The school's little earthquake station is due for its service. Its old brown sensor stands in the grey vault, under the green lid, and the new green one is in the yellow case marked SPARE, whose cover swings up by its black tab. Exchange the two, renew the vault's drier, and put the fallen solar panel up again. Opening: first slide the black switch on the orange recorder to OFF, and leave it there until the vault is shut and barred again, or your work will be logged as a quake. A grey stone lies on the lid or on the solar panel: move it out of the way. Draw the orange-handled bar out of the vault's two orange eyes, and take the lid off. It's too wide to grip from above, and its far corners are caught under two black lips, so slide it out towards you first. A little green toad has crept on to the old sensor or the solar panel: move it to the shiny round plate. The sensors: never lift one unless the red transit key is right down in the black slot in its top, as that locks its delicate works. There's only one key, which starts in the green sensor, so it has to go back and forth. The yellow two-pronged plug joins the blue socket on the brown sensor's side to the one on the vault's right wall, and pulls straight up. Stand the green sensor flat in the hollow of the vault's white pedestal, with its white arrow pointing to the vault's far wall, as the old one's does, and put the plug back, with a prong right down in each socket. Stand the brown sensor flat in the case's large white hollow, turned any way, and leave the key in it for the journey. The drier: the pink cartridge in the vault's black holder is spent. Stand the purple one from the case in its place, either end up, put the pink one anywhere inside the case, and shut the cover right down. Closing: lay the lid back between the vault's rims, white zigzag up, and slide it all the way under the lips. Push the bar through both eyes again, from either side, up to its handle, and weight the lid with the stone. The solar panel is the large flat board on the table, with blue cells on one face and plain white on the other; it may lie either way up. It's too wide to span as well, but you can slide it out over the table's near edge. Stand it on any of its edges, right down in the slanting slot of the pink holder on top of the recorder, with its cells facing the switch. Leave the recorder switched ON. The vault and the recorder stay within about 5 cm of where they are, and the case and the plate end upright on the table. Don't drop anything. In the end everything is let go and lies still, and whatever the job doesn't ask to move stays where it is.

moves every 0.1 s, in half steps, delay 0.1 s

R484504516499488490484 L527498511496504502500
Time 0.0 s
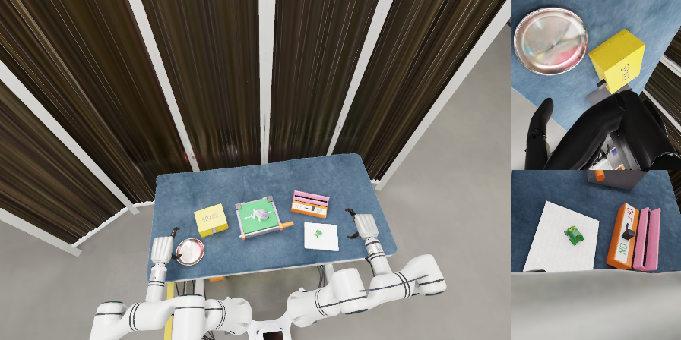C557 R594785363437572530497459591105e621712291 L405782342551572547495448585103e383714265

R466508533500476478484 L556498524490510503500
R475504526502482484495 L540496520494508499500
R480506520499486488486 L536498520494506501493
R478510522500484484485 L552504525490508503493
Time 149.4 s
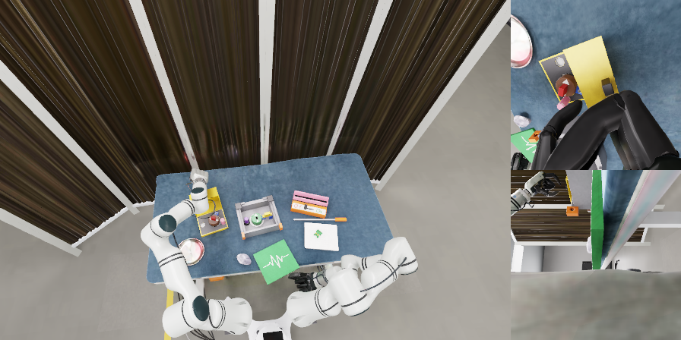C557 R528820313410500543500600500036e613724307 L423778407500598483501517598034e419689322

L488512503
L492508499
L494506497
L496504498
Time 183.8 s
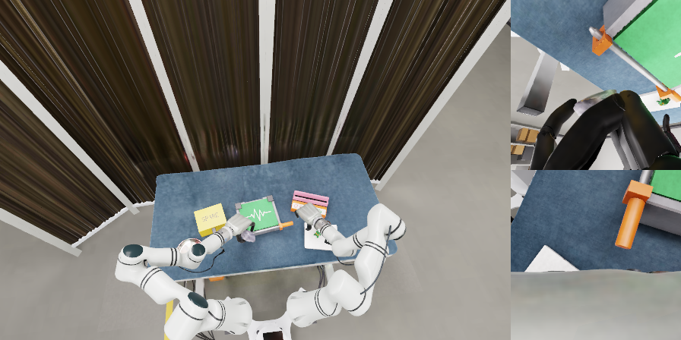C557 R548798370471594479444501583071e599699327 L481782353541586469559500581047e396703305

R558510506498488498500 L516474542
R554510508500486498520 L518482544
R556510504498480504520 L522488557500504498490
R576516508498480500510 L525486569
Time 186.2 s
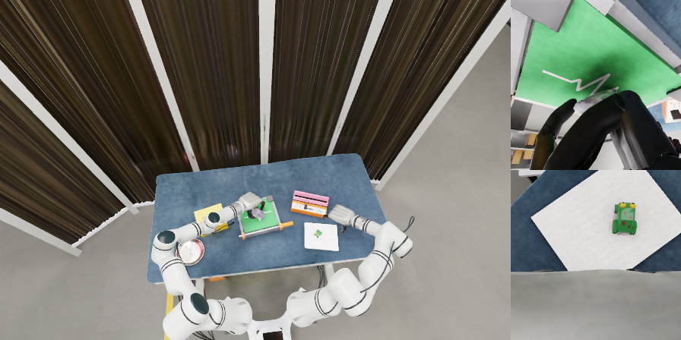C557 R585811371474591469425501566090e607715319 L491797382539586466565500576047e414717319

L502500500500502500525
L500500500500500500513
hold
hold
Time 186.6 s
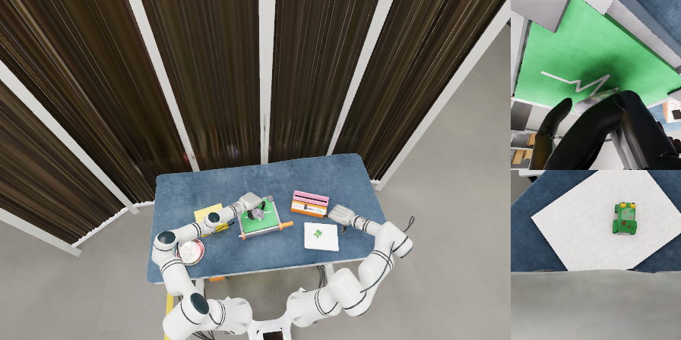C557 R585811371474591469425501566090e607716319 L491798382539586466566500575060e413717319

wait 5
R500518500 L500480500
R500536500 L500462500
R491536491 L493452489502512500500
R483526486 L485450474504522502500
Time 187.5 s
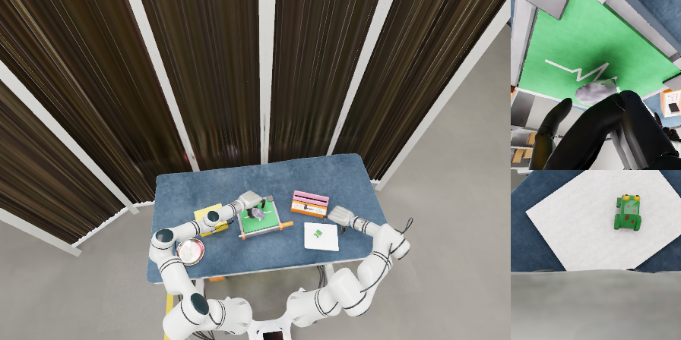C557 R584816371475592469425502566090e607719318 L491791381538586465568499573060e411713318

R466512482 L473468455506530503500
R450504479 L466488444508534501500
R463496486 L476500461502520500500
R461496484 L480502462502520500496
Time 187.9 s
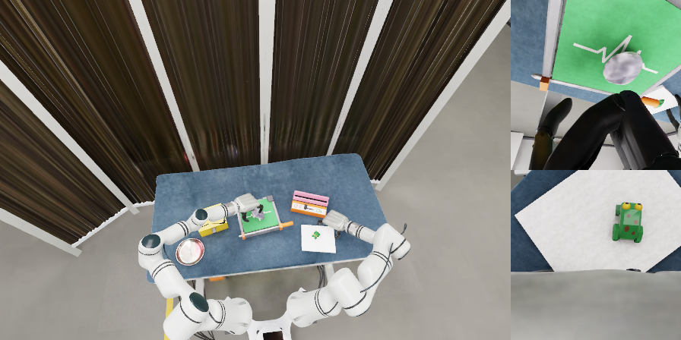C557 R577818366474591468424501566090e607718318 L486787373530588462581498559060e404712312

R450496479 L473504447506530501500
R456496481 L478508460502520500500
R458498482 L480508460502520500500
R450498481 L473510447506530501500
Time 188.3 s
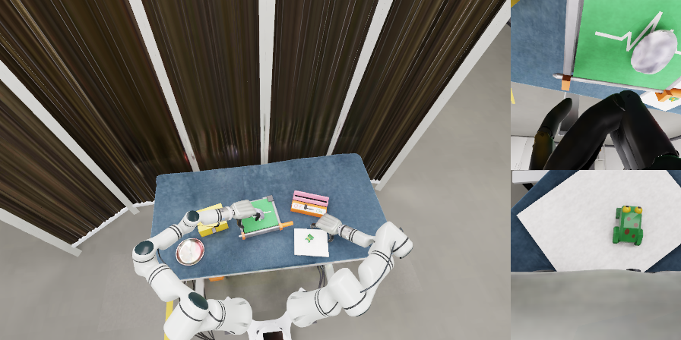C557 R569818363475592469425502566090e607715318 L481787364522590461590496543060e400715308

R457496484 L480510460502520500500
R456496481 L482510458502520500492
R450496481 L475514447506530501492
R456496479 L480512460500520500500
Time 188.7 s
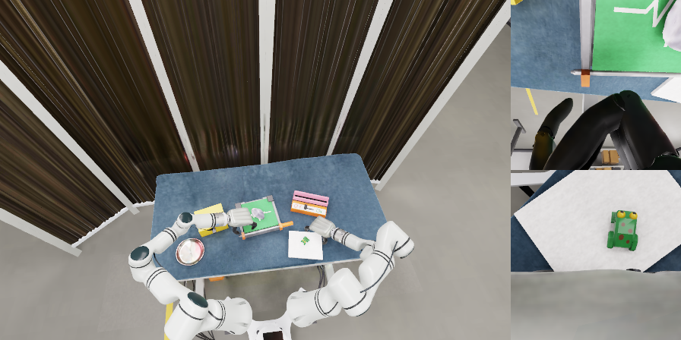C557 R558818358475592469424501565090e608714318 L475790353513591461597496523053e397717304

R458498480 L482510460500520500496
R448500479 L475514447506530501495e494520483
R454498479 L482512458502520500500e495518485
R454498477 L482512462502520498500
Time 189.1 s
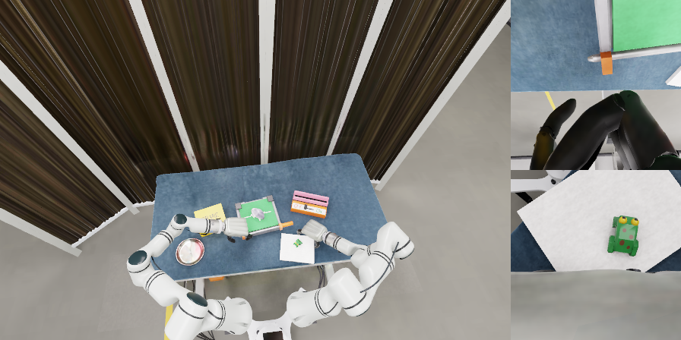C557 R550818355475592469424501566090e608715318 L471792346507592462600497509048e396720301

R446500476 L473516449506530499500
R452498477 L482514458502520500500
R452498477497502506500 L482514460502520502500
R446500476 L473518447506530501500
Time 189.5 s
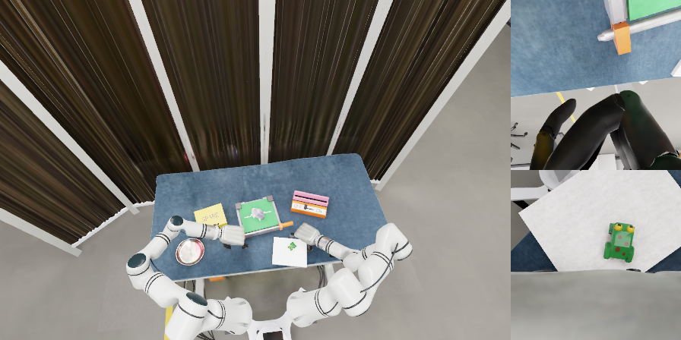C557 R543818351475592470425501566090e607718318 L467795338500594466600497492048e395721300

R452496477 L480514458502522500500
R452496479 L482514458500522502500
R446498476 L475520447504530502500
R452496477 L482516458502522500500
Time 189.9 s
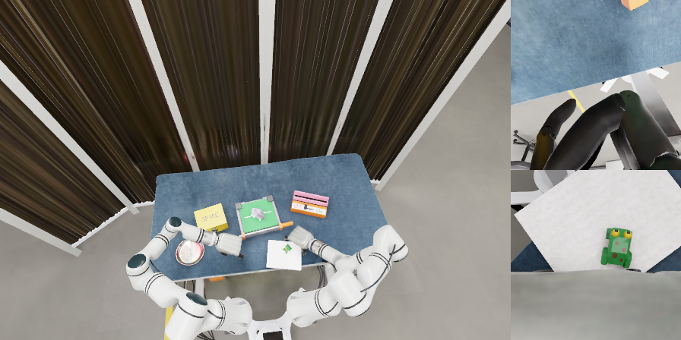C557 R532818345474592470425501566091e605724318 L461798328492595470596499471048e395722299

R450496479 L480514458502520500500
R444498478 L473520447504528500500
R450496479 L480516458502522502500
R458496480 L494506483500506502500
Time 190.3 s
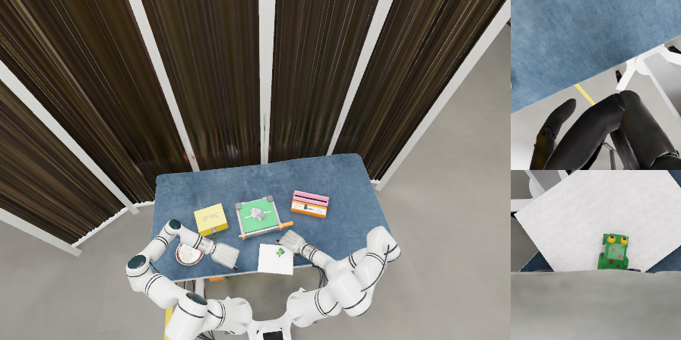C557 R524818342474591469425501566091e602729319 L457801320488596473591500458048e395722299

R461496486
R452496479
R469496487
R475498489
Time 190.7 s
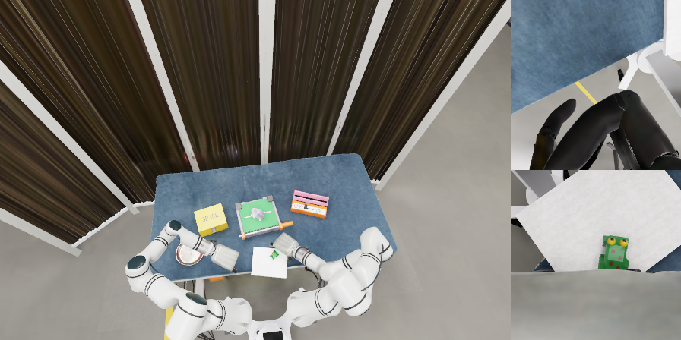C557 R517818339474591469425501566091e598733320 L457801320488596474590500457048e395722298

R479498492
R477498490
R481498492
R486498495
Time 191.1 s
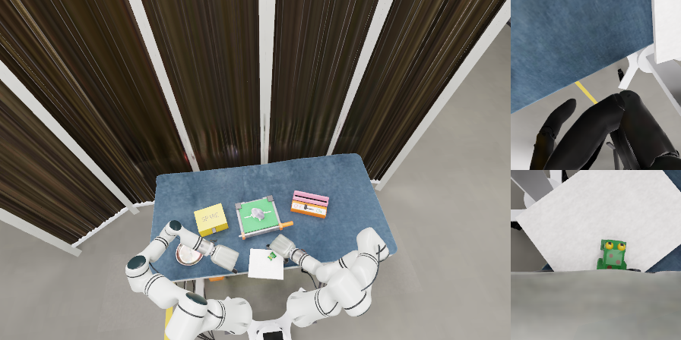C557 R514818337474591469425501566091e596735321 L457801320487596474591500457048e395722298

R486498495
R484498494
R483498492
R486498495
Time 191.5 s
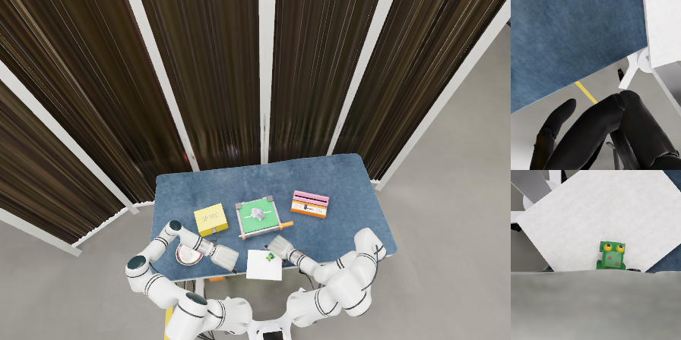C557 R511818336474591469425501566091e595737321 L457801320487596474591500457048e395722298

R492498497
R496498500
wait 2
R506484503 L527500509
R514468505 L554500518
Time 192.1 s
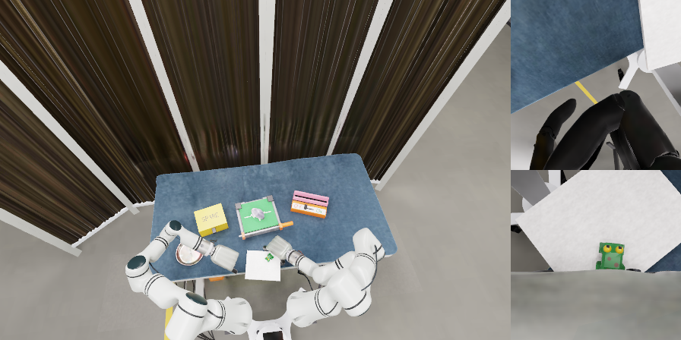C557 R511815336473591469425501566091e596735321 L460801321487595473591501458048e397723300

R538470506 L574502522
R554480504 L574506522
R562490498 L570508519
R568490499 L568508519500504498500
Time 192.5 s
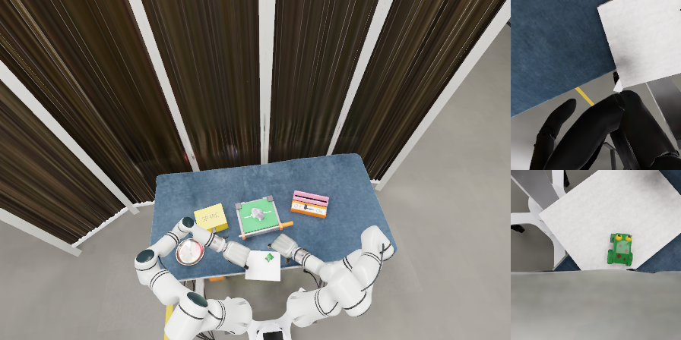C557 R519811336472591469425500566091e602728319 L472802325487596473591500458048e402725306

R577490498 L570510519
R581492498 L572510520
R581494498 L572510520
R583494499 L571510517
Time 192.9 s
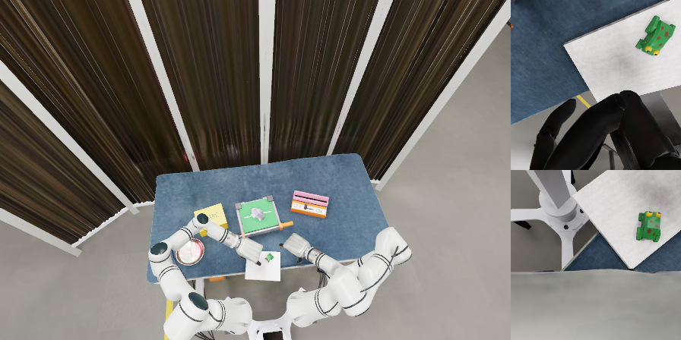C557 R532808336471591469425499566091e610719314 L486804329487596473590500457048e411728313

R583494499 L571510517
R582494501 L570514519
R582494501 L572514520
R576494500 L569512515
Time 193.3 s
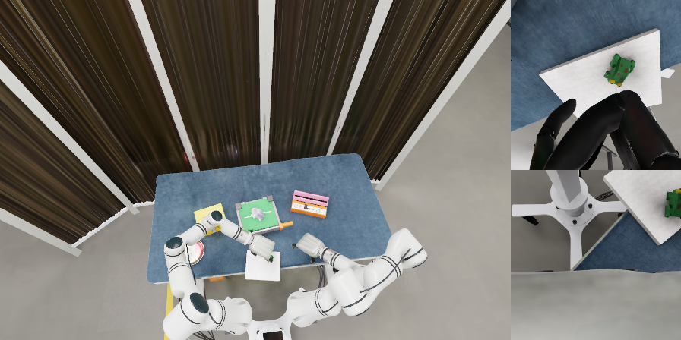C557 R549806335472591468425500566091e615709309 L500808334487595473590501457048e423731318

R552496499 L548506507
R542496500 L522500500
R540496500 L508498499
R542498500 L506498499
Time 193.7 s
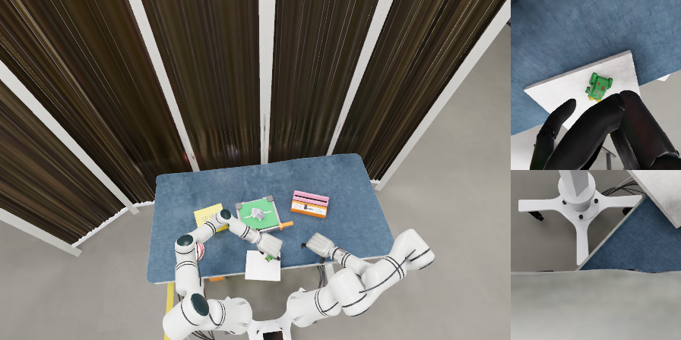C557 R556805335472591469425500566091e616705307 L504809335487596474590501457048e428732319

R534498500 L506498499
R526498499 L506498499
R522498500 L506496499
R520498500 L504496498
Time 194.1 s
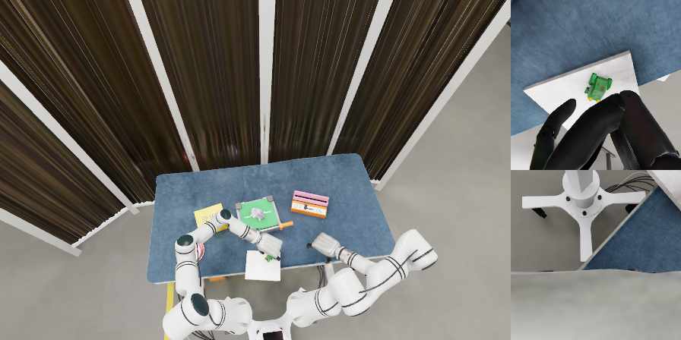C557 R560805335473591469425500566091e616703306 L504809335487596474590500457048e428732319

R520498500
R520498498
R520500498
R514500499
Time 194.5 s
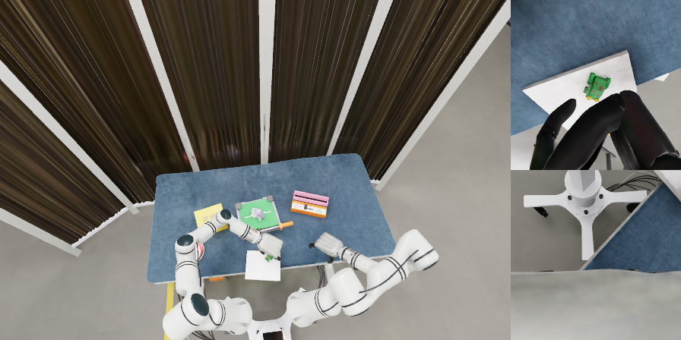C557 R564804335473591469425500566091e616702306 L505809335487596474590500457048e428732319

R508500501
hold
hold
hold
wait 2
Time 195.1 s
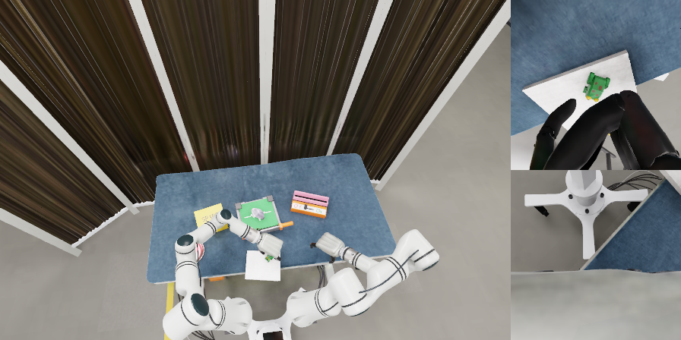C557 R564804335473591469425500566091e616702306 L505808335487596474590500457048e428732319

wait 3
L500512502
L500522502
L502524496
L502520496
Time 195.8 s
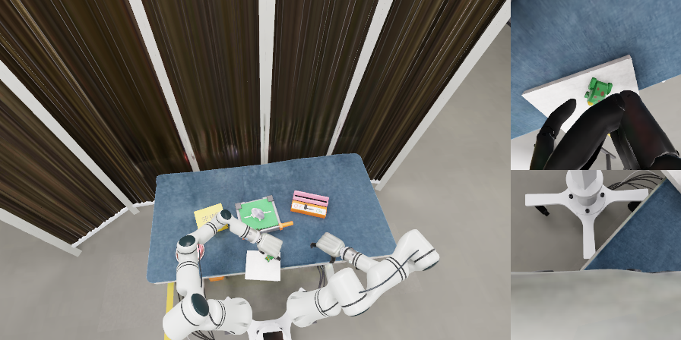C557 R564804335473591469425501566091e616702306 L505812335487596474590500457048e430733319

L500516498
L500514496
L502516496
L502516498
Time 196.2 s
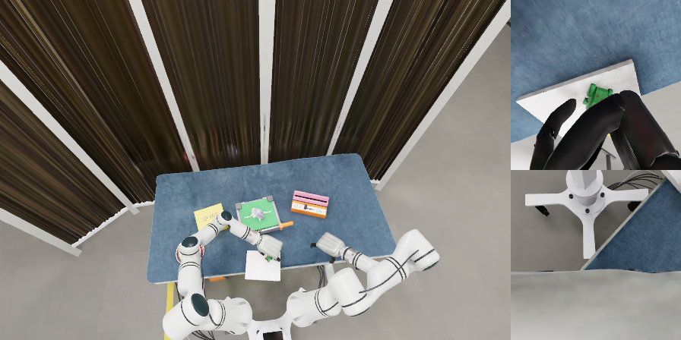C557 R564804335473591469425501566091e616702306 L504815335487596474590500457047e432735319

L502510498
L502504498500502500462
L502502498500502500462
L502502498500500500486
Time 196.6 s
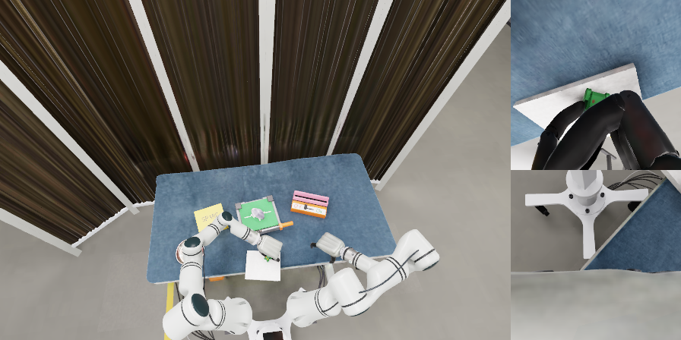C557 R564804335473591469425501566091e616702306 L505816335487596474590500456026e433736319

L500502498500500500486
L498502498500500500486
hold
hold
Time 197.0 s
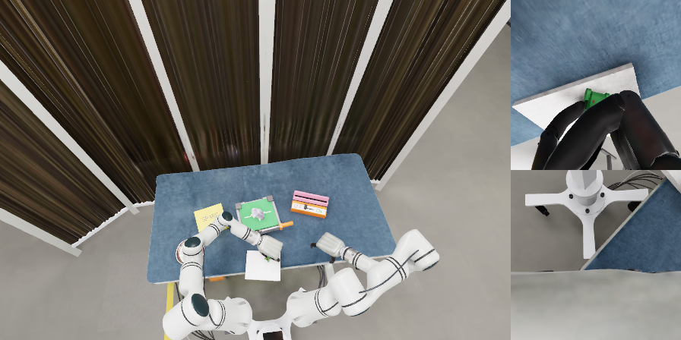C557 R564804335473591469425501566091e616702306 L505816335487596474590500456026e433735319

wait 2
L498484500
L496466500500496500490
L467458509500484500490
L436460512502474502490
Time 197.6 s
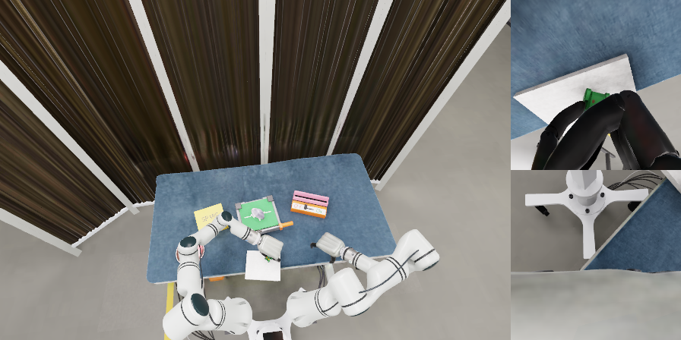C557 R564804335473591469425501566091e616702306 L504810334489595472592499460026e425733317

L422474514502470502490
L422484512502472500490
L423486510502472502490
L451492507500484502490
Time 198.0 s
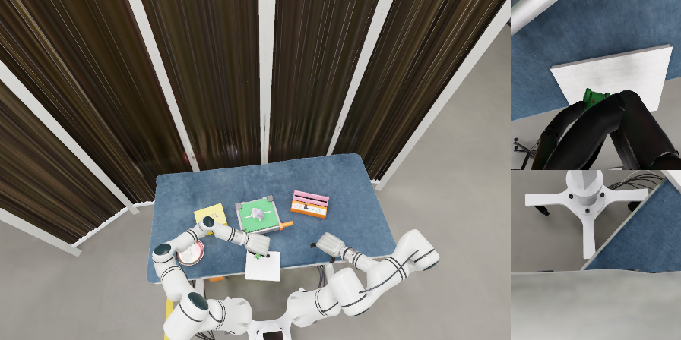C557 R564804335473591469425501566091e616702306 L489805335494596471598500479026e408729309

L451496509500484500490
L439492506500478500490
L425490510500472500490
L455492507500482500490
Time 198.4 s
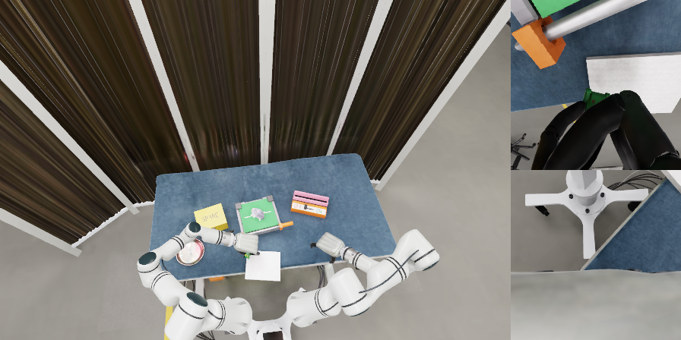C557 R564804335473591469425501566091e616702306 L477804336498595470600500492026e399727301

L455496507500482500490
L441494508500478500490
L422496512502474500490
L453494507502484500490
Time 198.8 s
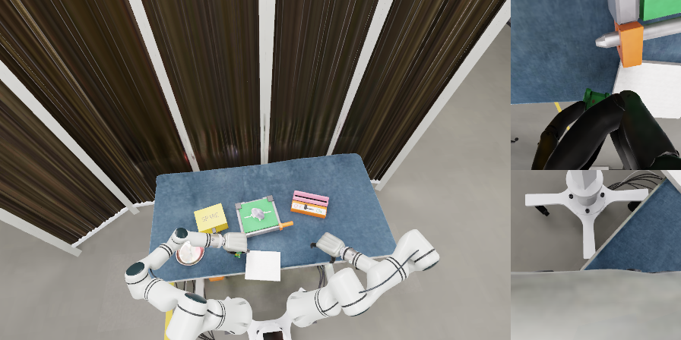C557 R564804335473591469425501566091e616702306 L464804338502596471600500508026e392725291

L453496503500482500490
L441496506500478498490
L423500510500474500490
L453498505500484500490
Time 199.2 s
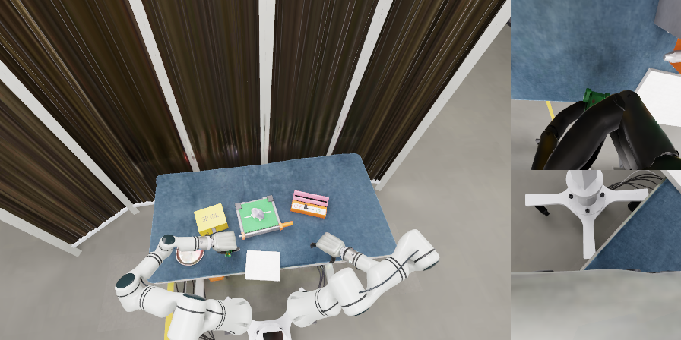C557 R564804335473591469425501566091e616702306 L454804338506596471598500521026e389725283

L453498505500482500490
L441498508500478500490
L423502510500474500490
L453500505500484500490
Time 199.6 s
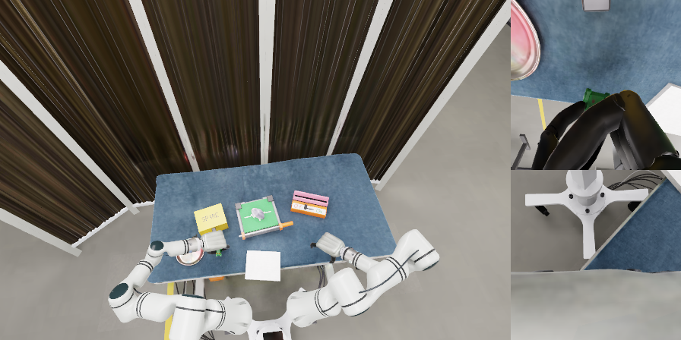C557 R564804335473591469425501566091e616702306 L443804339510596473594500534026e387724276

L455502503500482500490
L441502508500478498490
L423506510500472500490
L455502505500484500490
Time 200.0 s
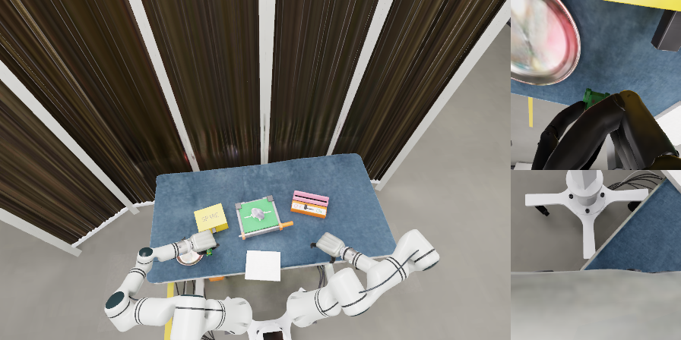C557 R564804335473591469425501566091e616702306 L431805340514596474588500548026e386724270

L455506503500484500490
L441508508502478500490
L429512507500474500490
L459506506500484498490
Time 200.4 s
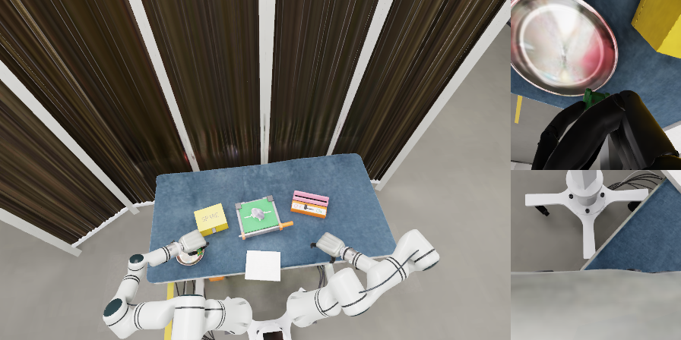C557 R564804335473591469425501566091e616702306 L420807341517596476580501559026e387725266

L469514505502486498490
L469520505502484498490
L465522504500482500490
L473516505500486498490
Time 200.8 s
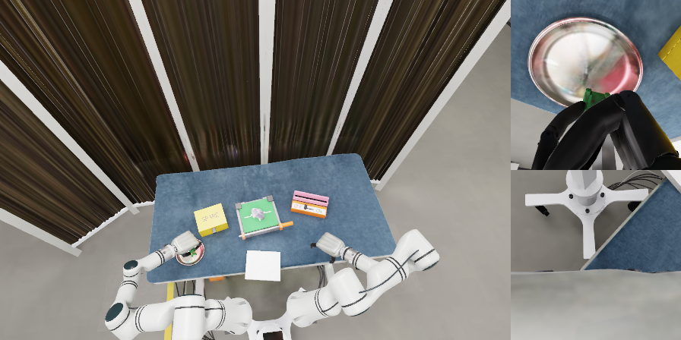C557 R564804335473591469425501566091e616702306 L413811341519596478574500567026e388728263

L479514504500488498490
L483510504500492498490
L489504505
L497504506
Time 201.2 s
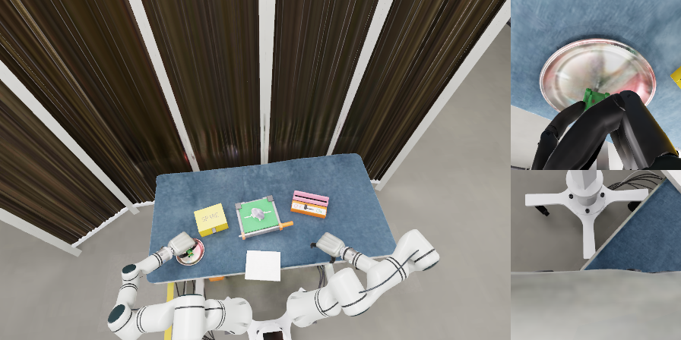C557 R564804335473591469425501566091e616702306 L409814341521595479570501572026e389730263

L503508506
L502506504
L502504504
L502508504
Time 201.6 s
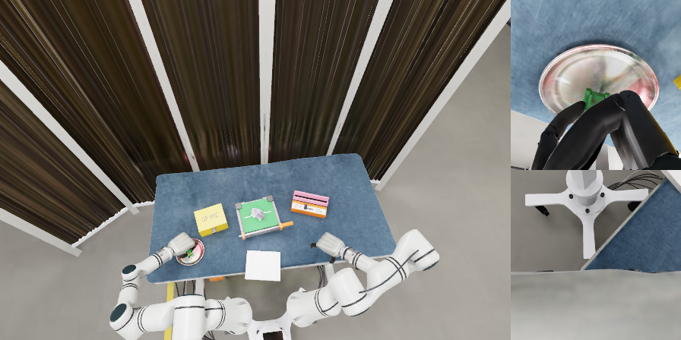C557 R564804335473591469425501566091e616702306 L409816341521595479570500572026e390732264

L502506504
L504504504
L502500504502498500525
L502498504502498500525
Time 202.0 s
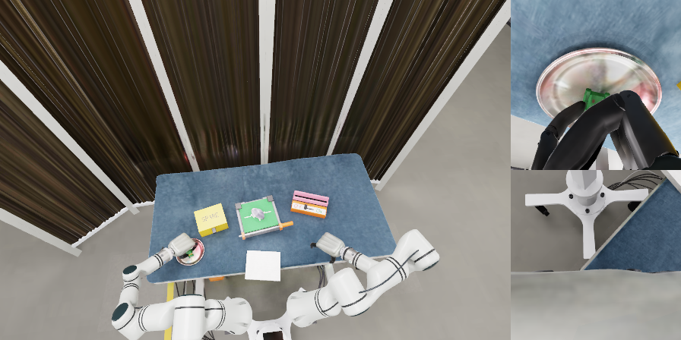C557 R564804335473591469425501566091e616702306 L410817342521596480570500572033e390733264

L500498502500500500513
L500498504
L500498504
hold
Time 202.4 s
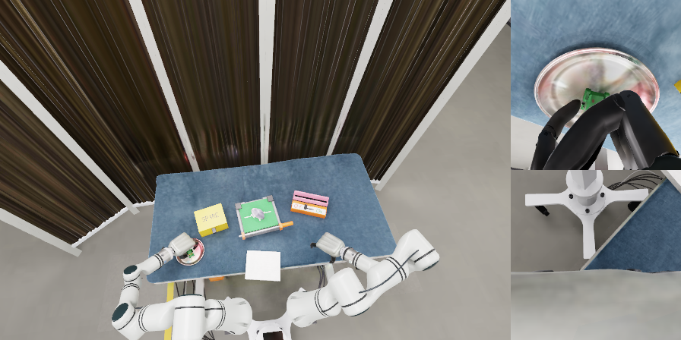C557 R564804335473591469425501566091e616701306 L410817342521596479570500572039e390732264

hold
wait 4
R485474512496494500488 L498480500
R471448527490486501488 L498458500
R464438538492484499482 L496458498492494495500
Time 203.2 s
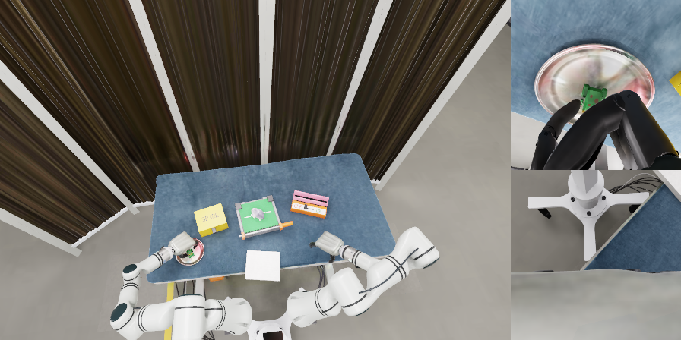C557 R561799337473589464423502563085e614696308 L410813342522595479570500571039e389730264

R470444539494486495487 L496468498485488488500
R466444535494488497500 L498472496483490488500
R479462524498490498500 L502480498491494493500
R477462524498492498486 L502480496491494493500
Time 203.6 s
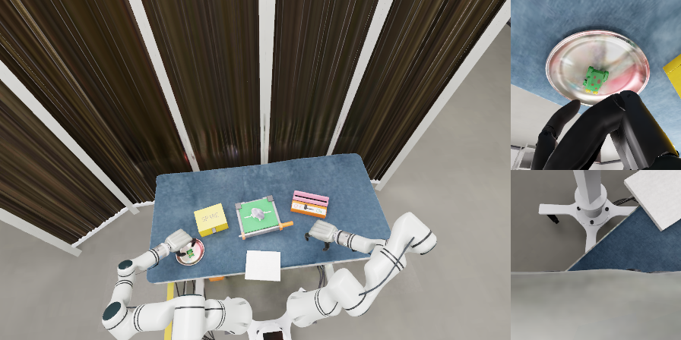C557 R555789343477588458418506557071e607683313 L410807342530591472565502576039e386724264

R473456529496492498486 L505476490485490488500
R464444536498490498500 L503472492483490488500
R477462526498492498500 L502482496489494491500
R477462528500494496487 L505482492491494491500
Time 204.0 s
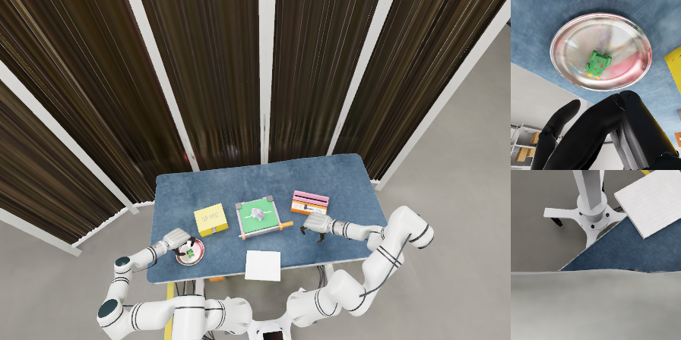C557 R549779349480586453415509553053e600674315 L411801340541584465559505581039e384718265

R473456531498496496487 L509478487485490488500
R464444536500494496500 L508476485483488488500
R479464526502494496500 L503486490489492493500
R479464528502496496500 L507488489489494493500
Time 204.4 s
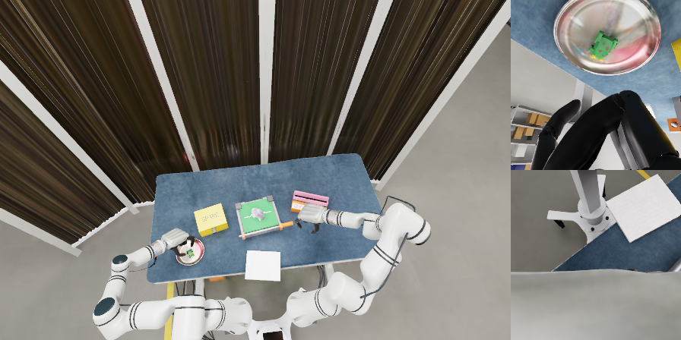C557 R543771354483586452414511550044e595668314 L412798338549578461554508584039e383714265

R473456529499500494500 L512484481485490488500
R466444539503498494500 L512482479485488488500
R479462526502498496500 L506490484489492493500
R479464528505500494500 L508492483489492493500
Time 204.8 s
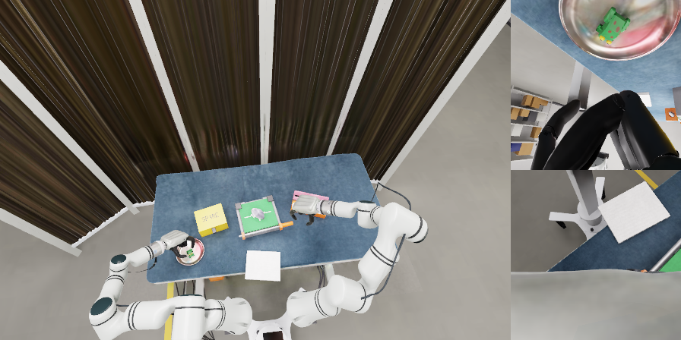C557 R538762360485586451414513550044e590662313 L414794335557570457549513586039e383711265

R473456531503502492500 L514490477485488490500
R464444538505502492500 L515490473483486488500
R477464528505500494500 L508496483489492493500
R477464526505502494500 L510498481489492493500
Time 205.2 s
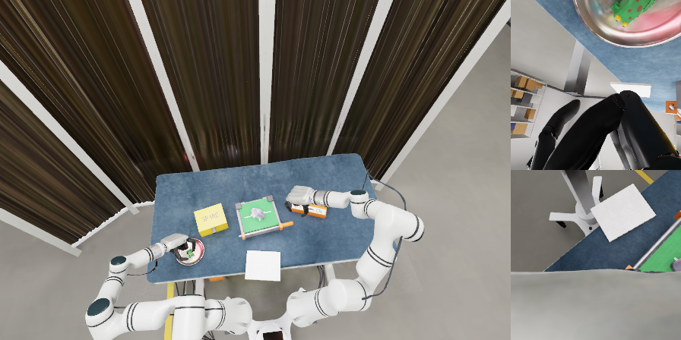C557 R532754366487587452416516552044e584657311 L417792331565561455544518588039e382707263

R473456529503506492500 L516496478485488490500
R464444538507504491500 L517496474483486488500
R477462528507502495500 L510500481489490493500
R475466528507504493500 L510502479489490493500
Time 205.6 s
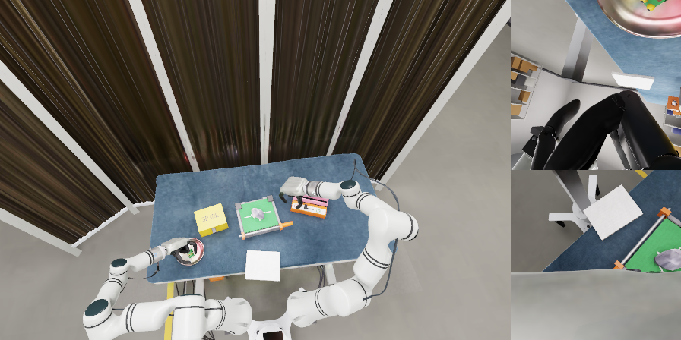C557 R526745371489588455419518555044e578653309 L420791328573552455538524589039e382705262

R471460531505510490500 L517500476485488490500
R460448538509508491500 L517502472483486488500
R473468525507504493500 L510502483489490493500
R491490511505500494500 L517506476483486490500
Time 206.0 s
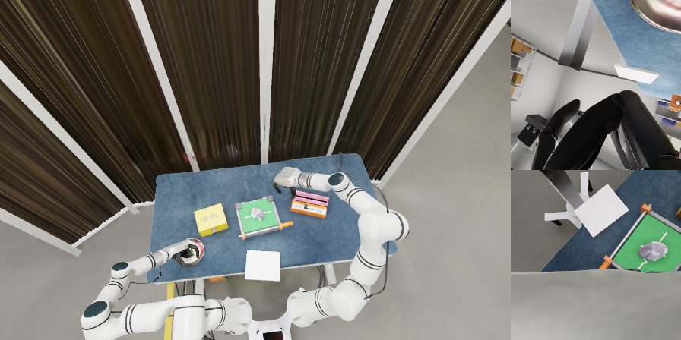C557 R520736377490590458424520562044e571650307 L423791323581541457531531590039e382703261

L528506467475480485500
L530510459474478483500
L530512461473476485500
L532514461473476485500
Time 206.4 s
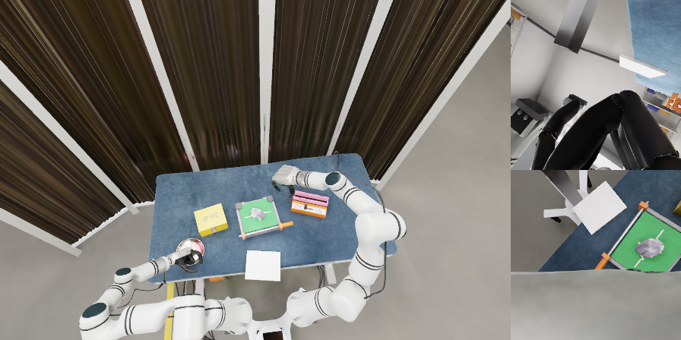C557 R520736378491591459424521562044e570650307 L429792317590525464523543587039e382702259

L532514463473476485500
L532518465473476485500
L534518465473476485500
L536520467473474485500
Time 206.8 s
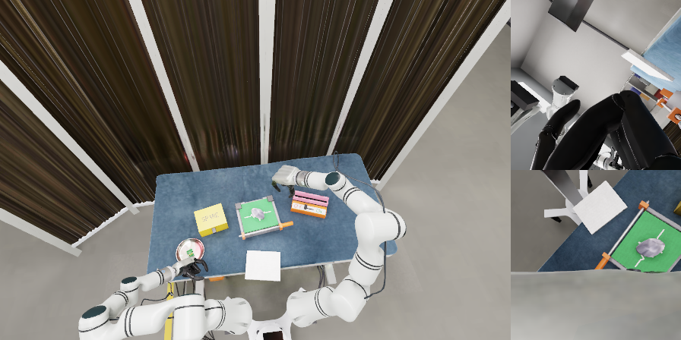C557 R520737378491590458424521562044e570650307 L436795310597509477514558581039e383702258

L538520468473474485500
L539522470473474485500
L539522472473474485500
L541524474473474487500
